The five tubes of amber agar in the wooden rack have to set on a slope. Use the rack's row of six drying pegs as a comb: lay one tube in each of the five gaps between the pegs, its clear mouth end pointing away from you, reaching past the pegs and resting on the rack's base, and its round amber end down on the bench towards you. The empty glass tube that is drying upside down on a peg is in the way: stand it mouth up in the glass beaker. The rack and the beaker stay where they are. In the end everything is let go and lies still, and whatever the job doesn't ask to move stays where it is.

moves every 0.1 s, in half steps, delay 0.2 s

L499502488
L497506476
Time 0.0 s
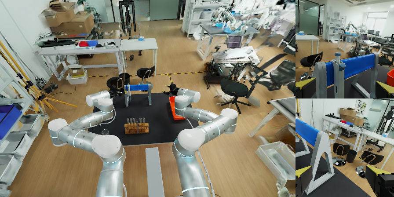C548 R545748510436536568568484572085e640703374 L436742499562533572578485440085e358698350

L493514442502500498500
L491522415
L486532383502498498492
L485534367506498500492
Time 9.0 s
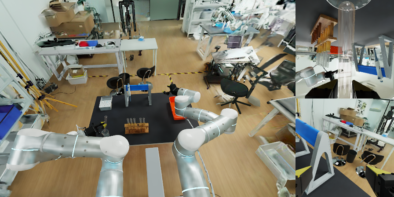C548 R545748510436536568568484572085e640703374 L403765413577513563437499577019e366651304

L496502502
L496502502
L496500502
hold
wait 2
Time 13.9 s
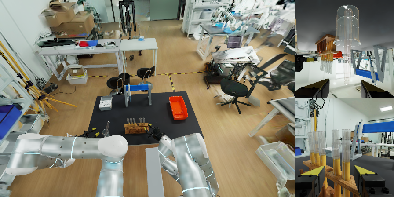C548 R496785418430503571571501570047e598775282 L386775400576514563436500577044e363657301

R506504502
hold
hold
R493502510
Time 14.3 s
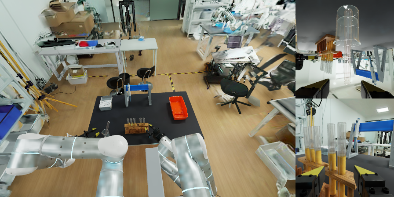C548 R497787419432503573573500568047e594776279 L386775400576514563436500577044e363657301

R487502519
R468498538502498500491
R455498552504498500491
R461500546502500498493
R478506531
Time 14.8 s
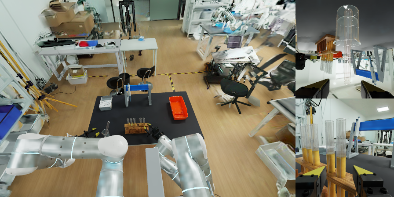C548 R493788423432503573573500568041e592779284 L386775400576514563436500577044e363657301

R491504516500500500487
R496506508500500500488
R498504504500500500469
R496500504500500500475
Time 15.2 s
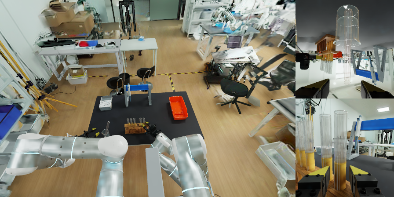C548 R489789428432503573573500568029e588784291 L386775400576514563436500577044e363657301

R498498504500500500484
R498498502500500500483
R500500502500500500483
hold
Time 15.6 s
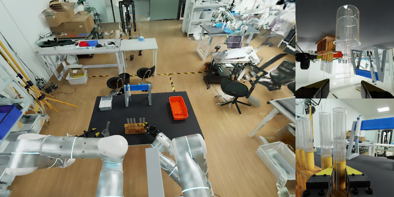C548 R489789429432503573573500568018e588784292 L386775400576514563436500577044e363657301

R498492500
R498484500
R496458500
R494436498504498500490
R490408497506496502490
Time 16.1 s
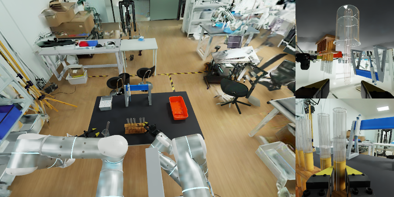C548 R489788429432504574574500568018e588785293 L386775400576514563436500577044e363657301

R490400495506496502490
R490400495506496502490
R492414494
R496442494502498500490
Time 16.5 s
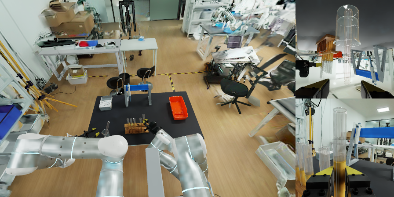C548 R489772429432504573573500568018e592786303 L386775400576514563436500577044e363657301

R498462494500500500490
R498482496
R496488498
R498496498
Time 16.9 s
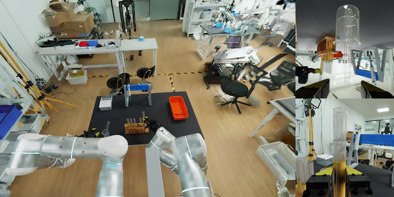C548 R489765428432504573573500568018e593787310 L386775400576514563436500577044e363657301

R498496498
R498496498
R498496498
hold
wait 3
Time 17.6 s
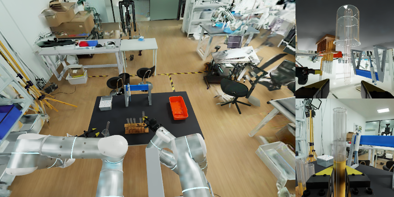C548 R489764428432504573573500568018e593788311 L386775400576514563436500577044e363657301

R494496494498502498490
R491492487494502496490
R475480477486504493490
R468472468480508491490
R460468460475512489490
R470480456467516482490e339524653
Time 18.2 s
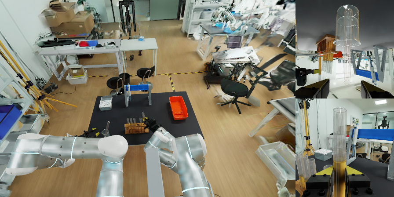C548 R489765425437515576577502564018e586790320 L386775400576514563436500577044e363657301

R476492457463518480490e322506640
R484504461461518476490
R492520462457518474490
R498526464455518474490
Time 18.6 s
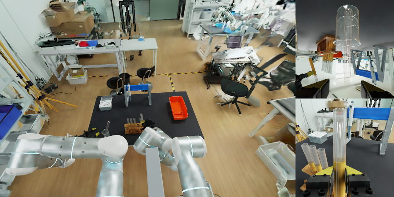C548 R488767413455550574587506549018e552794345 L386775400576514563436500577044e363657301

R500536468451518475490
R502542472449518477490
R505546478447518477490
R505550480447518479490
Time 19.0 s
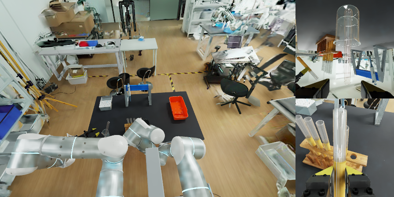C548 R489774405475579556593504536018e526789352 L386775400576514563436500577044e363657301

R505552484447518481490
R505554482445516481490
R505560482449514483490
R507566482455512484490
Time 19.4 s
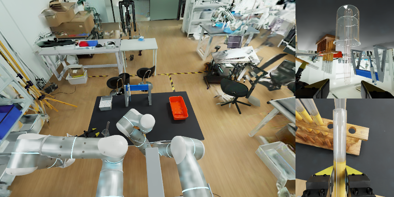C548 R490782401490595530597502526018e516785353 L386775400576514563436500577044e363657301

R507560486470506490490
R502550492486502495490
R500528496
R500512496
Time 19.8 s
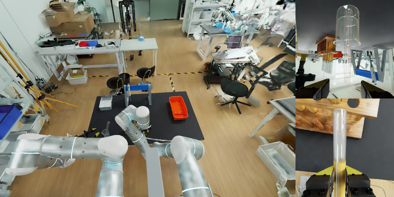C548 R490793399499600507598500519018e512784352 L386775400576514563436500577044e363657301

R498504498
R498504500
R500504500
hold
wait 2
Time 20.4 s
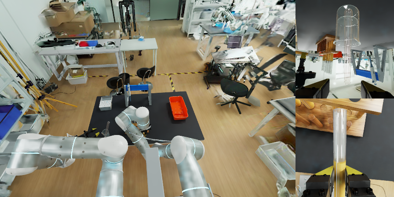C548 R491795398500600505598499519018e513785351 L386775400576514563436500577044e363657301

hold
R500506500
R502512502502500500490
R504526500
R504538500
R502546502
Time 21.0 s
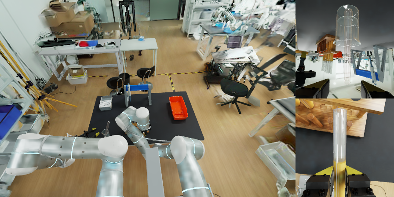C548 R491798399499600506598500519018e515786350 L386775400576514563436500577044e363657301

R502550504
R502548508
R499546510
R497534510
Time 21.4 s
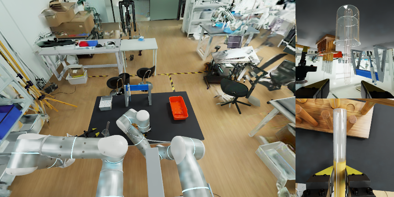C548 R490807400499600507598500520018e519788348 L386775400576514563436500577044e363657301

R498526508500500500490
R498512506502500500514
R500506502500500500505
hold
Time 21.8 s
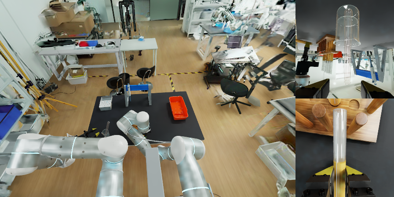C548 R490812402499600507598500520019e521789347 L386775400576514563436500577044e363657301

hold
hold
hold
R498486502
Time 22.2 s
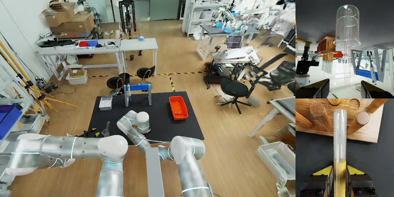C548 R490813402499600507598500520023e521789348 L386775400576514563436500577044e363657301

R498474502
R496448506506498504500
R497430510512494507500
R503432512523484511506
R509444513533474514506
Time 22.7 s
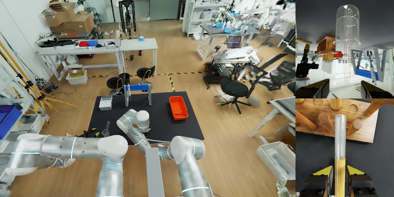C548 R490807402498600508598501521023e520788349 L386775400576514563436500577044e363657301

R511454515541468518510
R507458514545466522507
R507464512545466524509
R508466508545466524506
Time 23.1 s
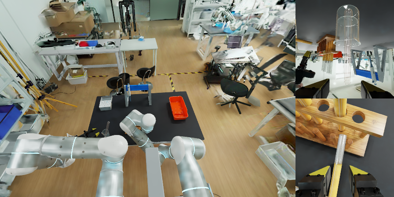C548 R491797406484595528592504539032e528790349 L386775400576514563436500577044e363657301

R510476505543470524507
R512484501543472526500
R516500499541478528500e673506407
R520510495539486528500
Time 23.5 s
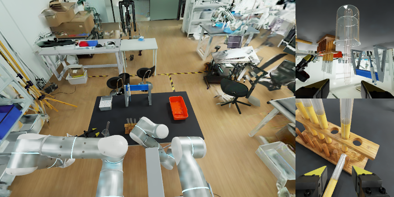C548 R491792410460577550580502560042e551795343 L386775400576514563436500577044e363657301

R520524493536494530500
R518536493534500534500
R522540499530502534500e592426281
R524540507530504532500e545422304
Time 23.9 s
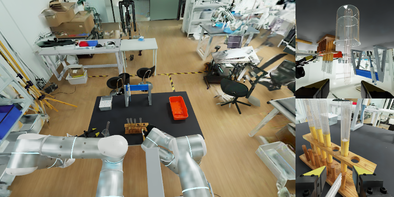C548 R491789414439544566573500568043e581792318 L386775400576514563436500577044e363657301

R513512517531504528500
R503494516525502523500
R501492512513502513500
R508506504
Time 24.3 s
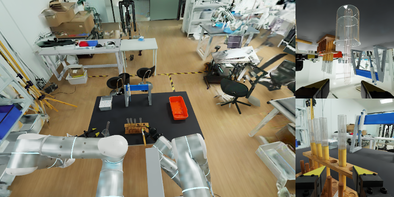C548 R490789417432509572573500569043e590781286 L386775400576514563436500577044e363657301

R504504500
hold
hold
hold
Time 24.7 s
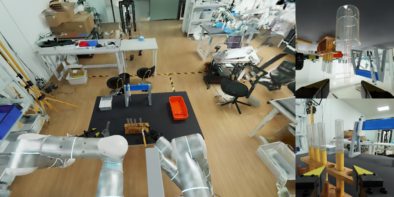C548 R491788418432504573573500568043e589780282 L386775400576514563436500577044e363657301

R491498510502498500500
R481496521
R464492540504498500495
R451492553504498502495
R459498546502498500495
R476506533498500498500
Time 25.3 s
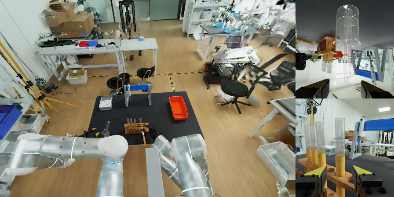C548 R485788424431503572572500569039e586784289 L386775400576514563436500577044e363657301

R489506517498500498487
R493504510500500500488
R498504504500500500469
R498500502500500500474
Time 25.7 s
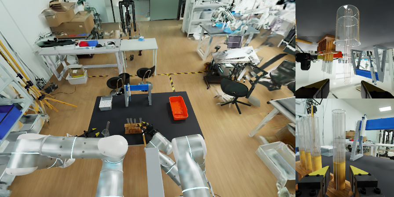C548 R482789428431504572572499569029e583788295 L386775400576514563436500577044e363657301

R498498502500500500484
R498498502500500500483
R498500500500500500483
hold
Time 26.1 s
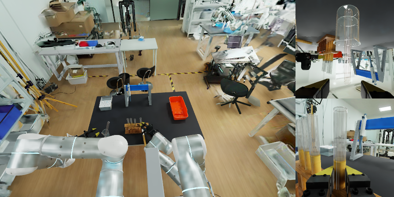C548 R481789429431504572572499569018e582788296 L386775400576514563436500577044e363657301

hold
R500492500
R498482500
R496456500
R494434500504498504490
R492408500506498504490
R494402498
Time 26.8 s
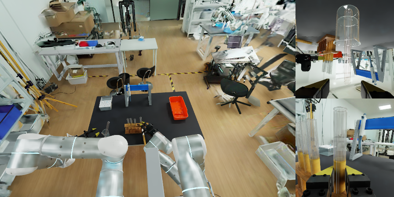C548 R482785429431505573573500569018e582789298 L386775400576514563436500577044e363657301

R492400498506498504490
R492410496506498504490
R498444494500498500490
R498462494
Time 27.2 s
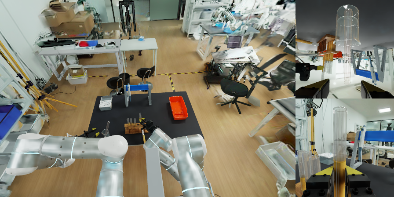C548 R482770429431504573573499569018e581791306 L386775400576514563436500577044e363657301

R498480496
R498492498
R498498498
hold
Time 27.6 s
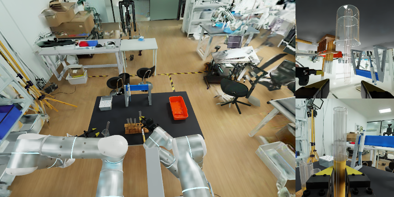C548 R482764428431504572572499569018e581792312 L386775400576514563436500577044e363657301

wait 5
R494494494496502498490
R491490487492502496490
R477474477486502491490
R474472469481504485490
R468468460475506481490
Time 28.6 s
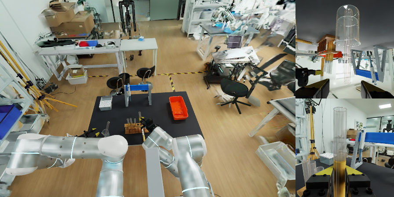C548 R482766425433514573574501567018e573794319 L386775400576514563436500577044e363657301

R474480457467508474490e354504644
R478494457463510472490e343488630
R486508459462512470490
R492526460458516470490
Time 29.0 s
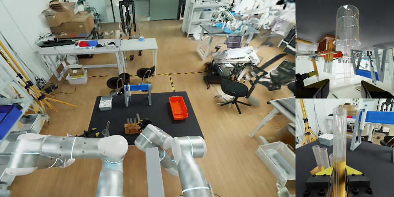C548 R480766415445545570579504561018e549795339 L386775400576514563436500577044e363657301

R496532464455518472490
R498540468451520471490
R501544474451524473490
R503548480451526475490
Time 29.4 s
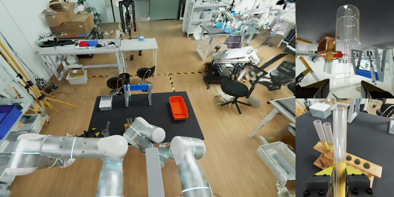C548 R480772406462573557586505551018e525790348 L386775400576514563436500577044e363657301

R503550482449528477490
R503550484449528479490
R505552486451528479490
R507558486455526482490
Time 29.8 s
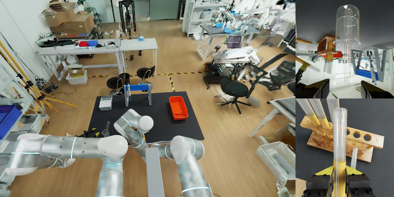C548 R481782401486594530595505530018e509783349 L386775400576514563436500577044e363657301

R507562484459524482490
R505556488473514488490
R502550492486506495490
R502528496
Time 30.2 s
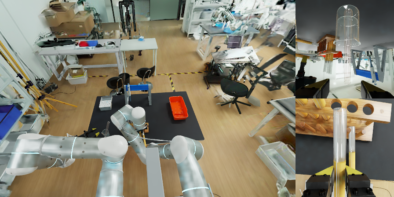C548 R482792399499600507599500515018e504780349 L386775400576514563436500577044e363657301

R502512494
hold
hold
hold
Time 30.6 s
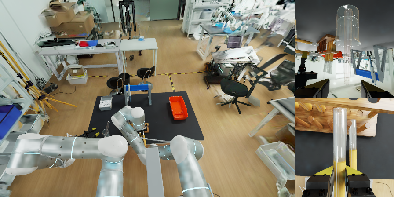C548 R482796398500600505599500514018e505781347 L386775400576514563436500577044e363657301

hold
R498506498500502500490
R498510496502502500490
R500524496
R502538498502502498490
R504546500
R504550504
